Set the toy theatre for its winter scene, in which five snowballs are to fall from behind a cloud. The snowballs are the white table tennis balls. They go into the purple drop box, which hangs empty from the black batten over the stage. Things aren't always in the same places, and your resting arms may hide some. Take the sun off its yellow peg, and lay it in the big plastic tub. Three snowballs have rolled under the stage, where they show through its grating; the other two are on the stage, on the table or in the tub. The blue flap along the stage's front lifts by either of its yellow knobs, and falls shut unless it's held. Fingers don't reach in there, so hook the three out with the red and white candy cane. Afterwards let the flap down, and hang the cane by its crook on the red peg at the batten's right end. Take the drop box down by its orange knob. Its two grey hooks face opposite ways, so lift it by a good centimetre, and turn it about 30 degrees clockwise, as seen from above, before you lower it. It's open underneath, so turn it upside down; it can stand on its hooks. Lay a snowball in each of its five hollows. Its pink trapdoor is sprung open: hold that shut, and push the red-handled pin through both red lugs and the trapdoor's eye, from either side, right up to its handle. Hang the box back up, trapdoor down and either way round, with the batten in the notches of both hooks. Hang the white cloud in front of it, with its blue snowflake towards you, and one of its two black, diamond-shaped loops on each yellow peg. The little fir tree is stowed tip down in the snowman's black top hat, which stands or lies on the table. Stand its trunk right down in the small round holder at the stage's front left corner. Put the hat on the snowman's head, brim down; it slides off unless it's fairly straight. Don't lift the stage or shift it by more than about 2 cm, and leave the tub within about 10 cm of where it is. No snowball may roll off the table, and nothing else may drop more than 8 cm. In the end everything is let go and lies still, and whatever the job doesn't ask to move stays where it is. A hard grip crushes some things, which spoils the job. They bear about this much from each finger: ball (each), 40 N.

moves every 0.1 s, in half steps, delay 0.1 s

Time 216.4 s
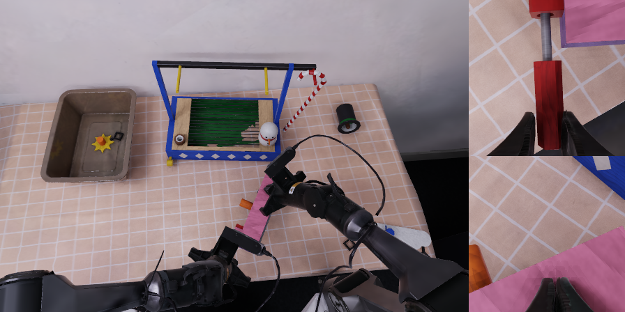C564 R527688315465585539572497570000 L497692269511596524589501455016

R501504492 L504498500
R500504494 L502498500
R500504494
R501504492
R501504492
R501504492
R500504494 L505498510
R500504494 L511498519
R501504492 L509498517
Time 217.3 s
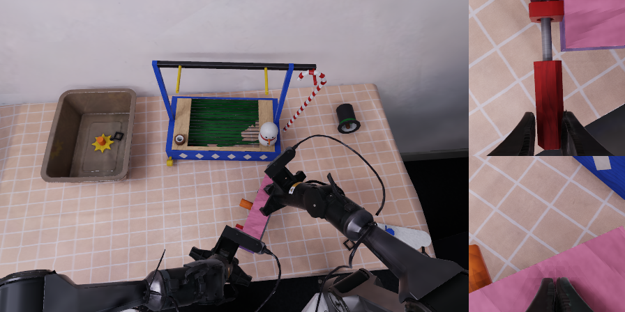C564 R527688315465585539572497570000 L497692270511596524590501456016

R501504492 L509498517
R500504494 L507498517
R500504494 L509498519
R500504494 L509498519
R500504494 L509496519
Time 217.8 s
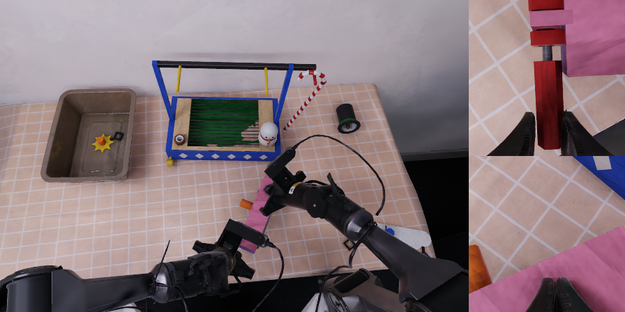C564 R527688315465585539572497570000 L499692273511596524590501456016

R500504494 L509496519
R500504494 L507496515
R500504494 L505496508
R500504494 L503498508
R500504494 L503498508
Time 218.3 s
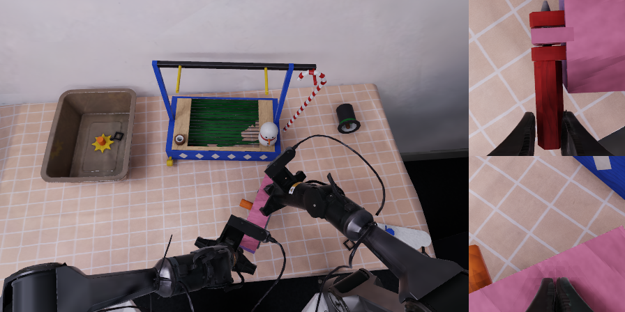C564 R527688315465585539572497570000 L500692275510597524590501456016

R500504494 L504498506
R500504494 L503498508
R500504494 L503498508
R500504494 L504498506
R500504494 L504498506
R501504492 L504498504
R501504492 L504498504
R500504494 L504498504
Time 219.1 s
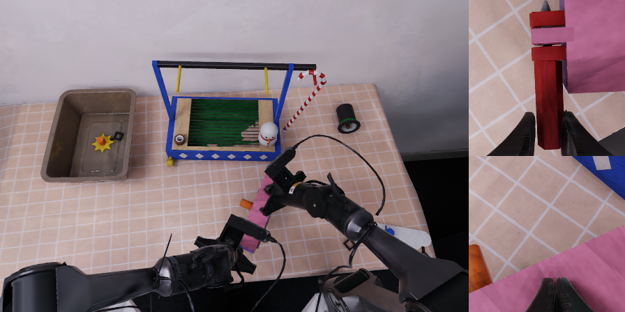C564 R527688315465585539572497570000 L500692275510597524590502456016

R500504494 L504498504
R501504492 L504498502
R501504492 L506498502
R501504492 L506498502
R500504494 L504498502
R500504494 L504498502
R501504492 L504498502
R517480493498500500500 L504498500502500498519
R533456493 L504498500502500498519
R553430490502508500500 L493470485500500500514
R564400503512516503500 L469450457495498508500
R563384519524524506500 L456446444498498504500
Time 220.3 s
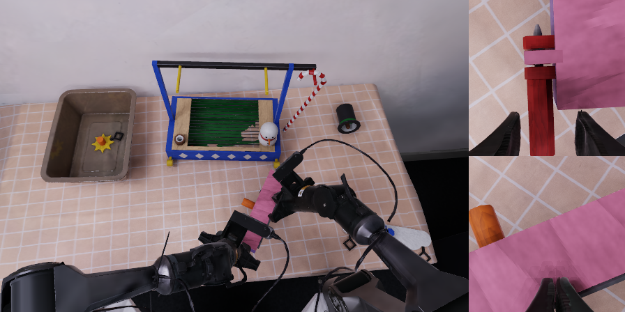C564 R534687308467590530572503569000 L503688278516595527589498454034

R560380531531530509500 L449460436500498500500
R552392532531528509500 L449480438500498498500
R552392530530528506500 L453506466504498494508
R556390527532530507500 L461520491507500489508
R552392526532528507500 L472526504507502485500
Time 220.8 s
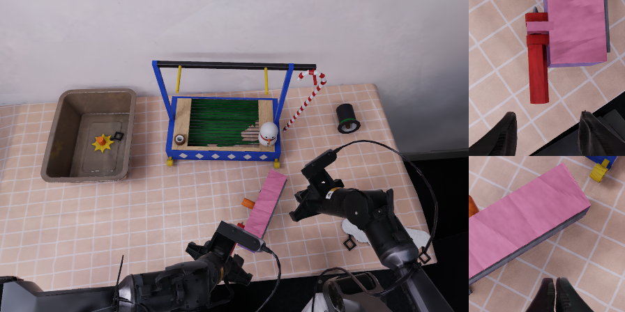C564 R544675306471588537581503558000 L499678271523592530588493453038

R534414527528520504500 L475528512508502479500
R518432530526510502500 L474532520508502471500
R507442533526506502500 L474534528503502466500
R507444535526506500500 L474536530497502462500
R505444535526506502500 L475536532491500461500
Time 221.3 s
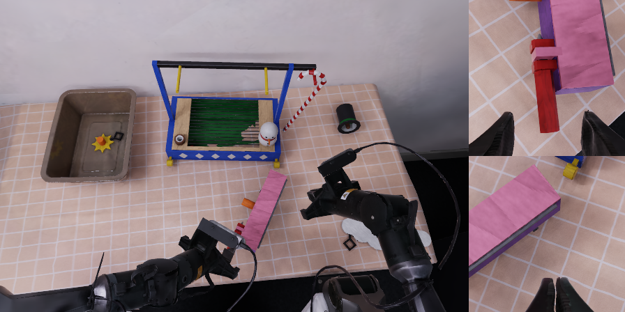C564 R551668304474587542587502549000 L497682277547580537582476448042

R505444535526504502500 L476538530485498461500
R504454530522504502500 L478536528479496464500
R502470522516504501500 L480536528475496466500
R501484514510502501500 L484540527470498468500
R500492506 L486540525466498469500
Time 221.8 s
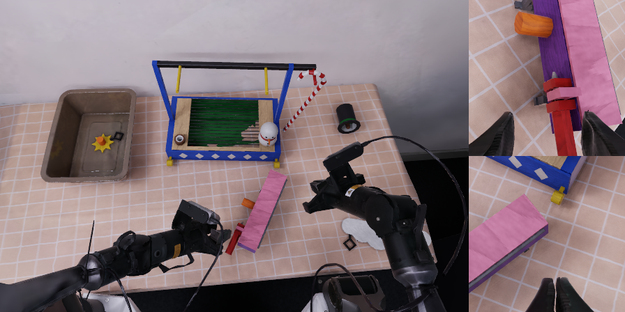C564 R551662308475582551588498547000 L496685287571564530569447452042

L494536526464500471500
L498534528462500471500
L505530533462500471500
L513524537462502471500
L519520538464504473500
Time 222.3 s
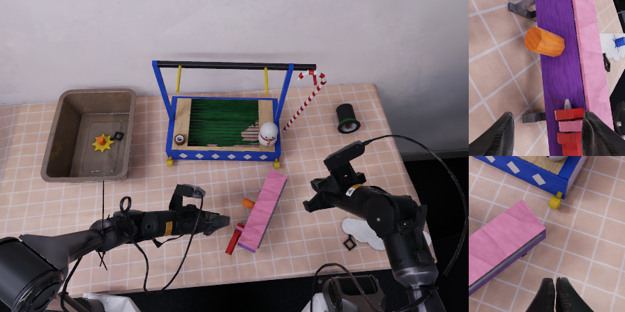C564 R551662309475582552588498547000 L497689295585549516552422465042

L519520534468504477500
L516520527473502482500
L512520521477500488500
L511518517481500492500
L509518515484500495500
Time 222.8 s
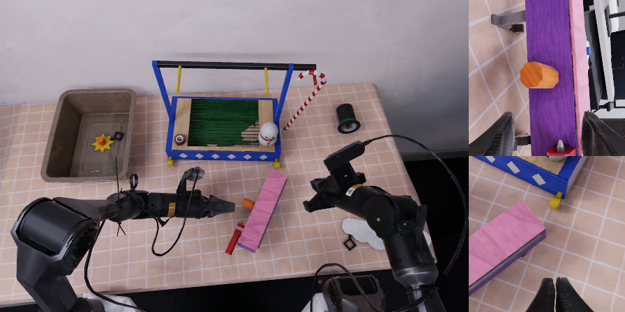C564 R551662309475582552588498547000 L501691302593535504535409478042

L509518513486500495500
L507518511486498497500
L507518511486498497500
L507520511486498497500
L505518508488498499500
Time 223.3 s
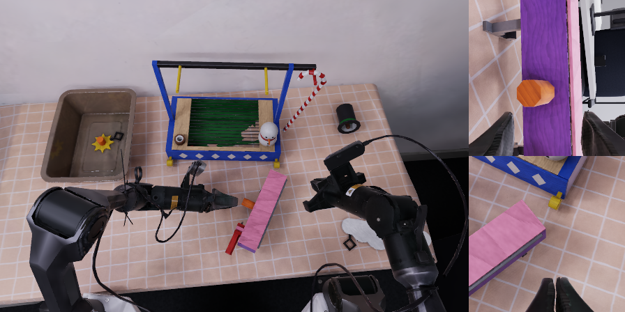C564 R551661309475582552588498547000 L504691305596529500528406483042

L502516502492496503500
L500514498494496504500
L500514496494496504500
L500514496494496504500
L500514496494496504500
L500512498496496504500
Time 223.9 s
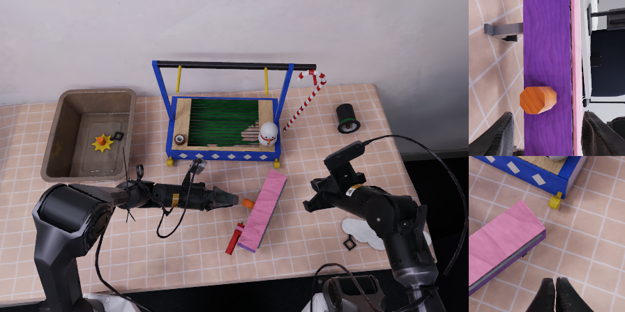C564 R551661309475582552588498547000 L504692306596528499527405486042

L500512498496496504500
L498512498496496504500
L498510498
L498508498
L500506500
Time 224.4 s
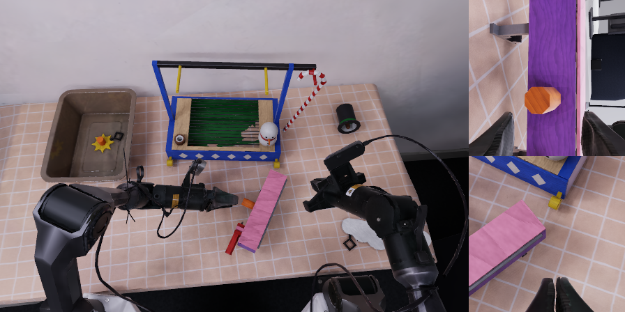C564 R551661309475582552588498547000 L504692306596528500528405488042

hold
hold
hold
hold
L518506499502504500500
L536512501502506498500
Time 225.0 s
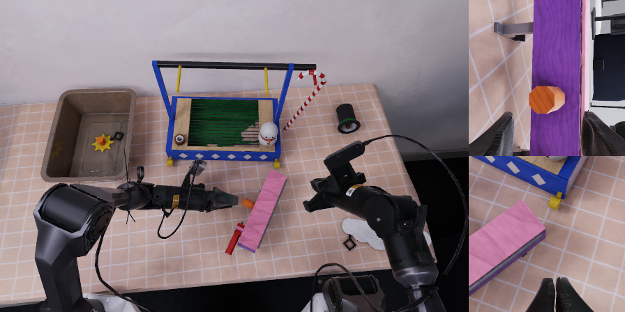C564 R551661309475582552588498547000 L504693306596529500529405489042

L546512504
L548508508
L537502509
L529500508
L517496507
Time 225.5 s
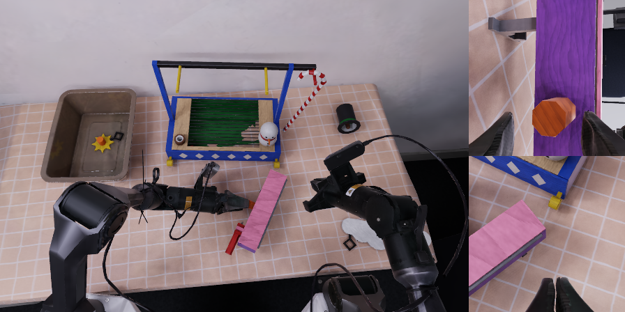C564 R551661309475582552588498547000 L512697305596529498529405488042

L511496509
L505494508
L505492508
L503492508504502498460
L503492508504502498460
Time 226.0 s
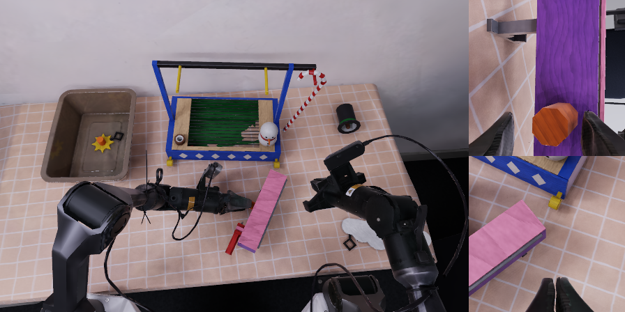C564 R551661309475582552588498547000 L513697305596529498529405489042

L504494506502500498475
L500502502502500500477
L498502502502500500477
L500502502502500500477
L500480502
L498458502
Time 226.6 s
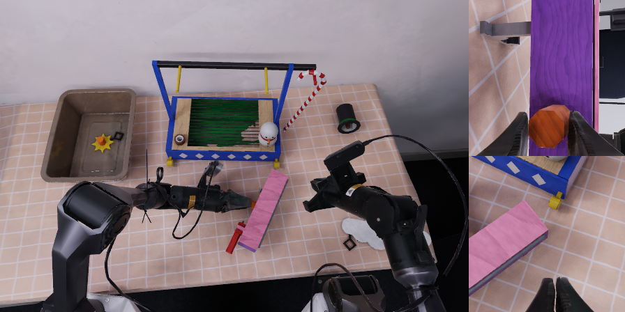C564 R551661309475582552588498547000 L514696306596528498528405488024

L498438500
L500422498
L500440498500502498480
L500458498498502496481
L502470498498500494481
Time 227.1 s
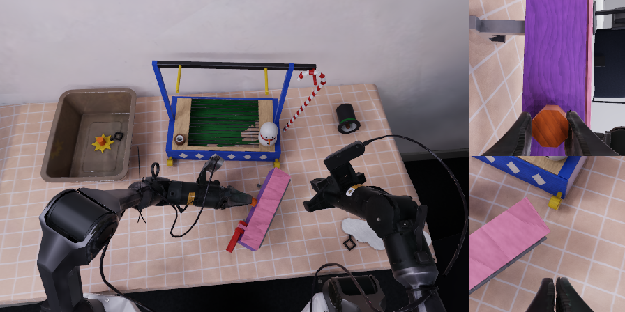C564 R551661309475582552588498547000 L513689306595531498531406487021

L502474498498500494481
L502472498498500494490
L502472498498500494490
L502476498498500494490
L500484498
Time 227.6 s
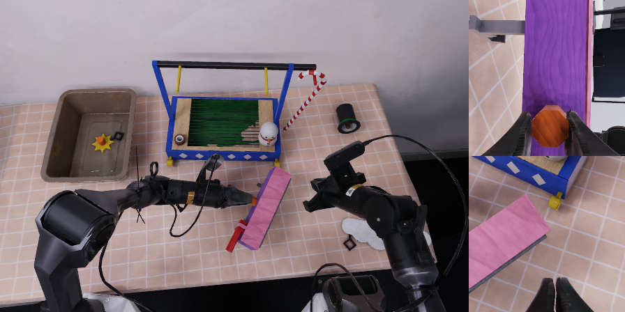C564 R551661309475582552588498547000 L513687306595531498530406487021

L500490498
L500494498
hold
hold
hold
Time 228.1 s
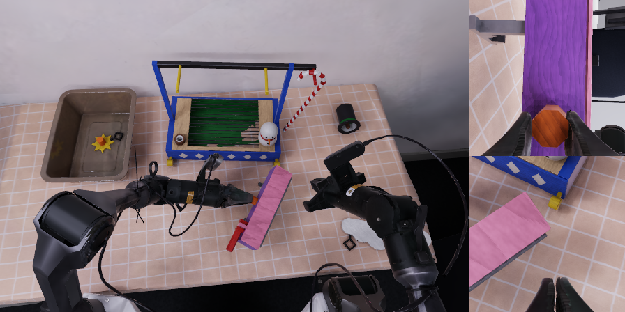C564 R551661309475582552588498547000 L514686306596529497528405487021

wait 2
R516512523498504500540 L500474500508498497490
R532522547494508498540 L498446502515496493490
R530522547494508498540 L498448502515496493490
R532524553494510500540 L496470504520496496490
R537528559492512501529 L494490506524496498490
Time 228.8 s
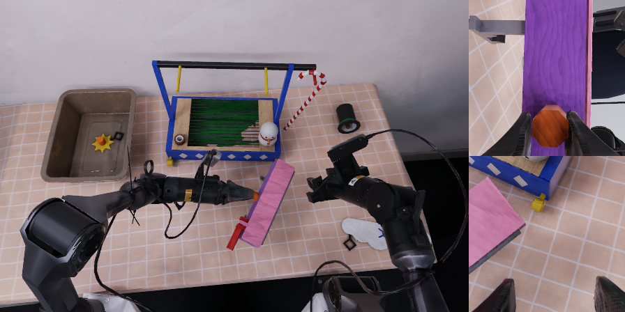C564 R555664314478583551590497544053 L514678306597525500525405480021

R545528568492514501513 L493498507530496500490
R546532572492514499500 L493498509532496501490
R546534572492514499500 L493498509532496501490
R546532572492514499500 L491500509532494501490
R549532570492514499500 L491500509532494503490
